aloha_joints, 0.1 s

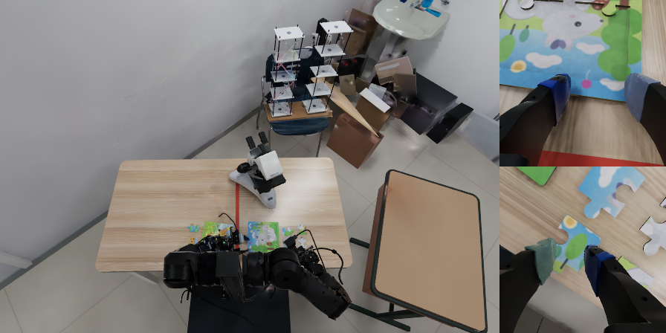R joints -39 51 -5 99 29 16 -22, 130 -244 43, 28 20 -94, 57 -82 -1, 23. L joints -22 -18 69 49 -1 -24 -27, 191 -51 16, 10 -88 -47, -99 -12 0, 40. Camera -155 -47 1329, 51 -1 -86, 0 -100 1
[-0.383, -0.323, 1.198, 0.863, -0.016, -0.421, -0.465, 0.40, -0.681, 0.897, -0.085, 1.728, 0.511, 0.274, -0.386, 0.22]

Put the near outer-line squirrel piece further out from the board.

[-0.376, -0.340, 1.215, 0.847, 0.004, -0.417, -0.411, 0.39, -0.551, 0.910, -0.189, 1.732, 0.440, 0.353, -0.427, 0.21]
